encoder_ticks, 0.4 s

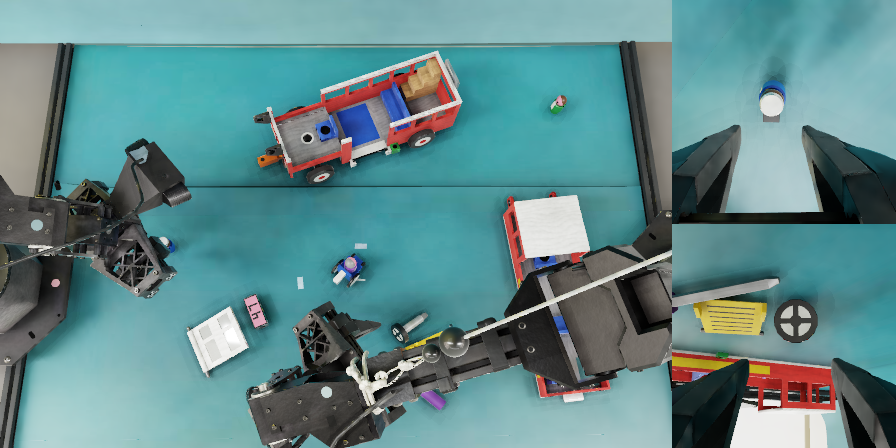R joints 17 52 -35 -13 113 -20, -79 -43 55, 37 -56 -74, 82 57 -2, 44. L joints 7 -20 63 15 36 -45, 52 256 61, 17 -18 -97, -75 -66 -1, 33. Camera -149 8 809, 29 1 -96, 0 -100 -1
2239,2645,1652,1906,3334,1820,44,2124,1825,2764,2215,2456,1531,33

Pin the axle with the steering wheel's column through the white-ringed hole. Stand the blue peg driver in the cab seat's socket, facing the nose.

2241,2652,1658,1901,3325,1825,44,2124,1825,2764,2215,2456,1531,34
